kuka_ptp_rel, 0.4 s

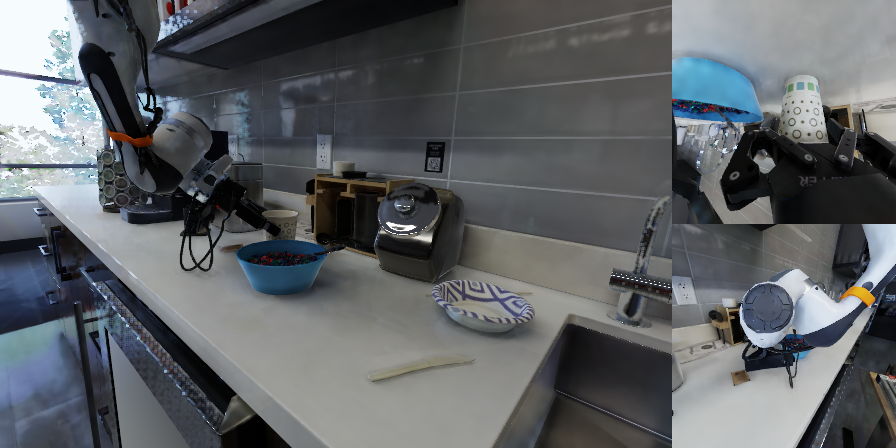R joints 18 18 0 -123 -80 126 130, 622 32 74, 49 -67 -56, 80 61 -3, 87. Camera -4 -442 262, 87 45 -21, 46 -89 3

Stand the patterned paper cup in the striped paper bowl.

PTP_REL {A1 -0.08, A2 -0.02, A3 0.01, A4 0.10, A5 0.25, A6 -0.06, A7 -0.20}
GRIP(80.7)
